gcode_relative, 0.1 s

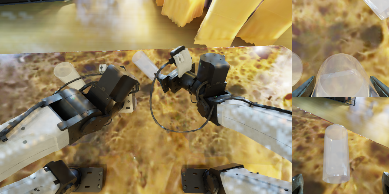R 368 -84 118, 72 56 -42, 63 -78 3, 89. L 260 71 107, 55 -10 -83, -1 -99 11, 59. Camera 68 -8 544, 40 0 -92, 1 -100 1

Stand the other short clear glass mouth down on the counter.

T1 G91 G1 X0.4 Y-0.1 Z-0.4 A0.0 B0.2 C0.1 S88.5
T2 G91 G1 X-0.2 Y-0.6 Z0.0 A0.1 B0.0 C-0.3 S52.0
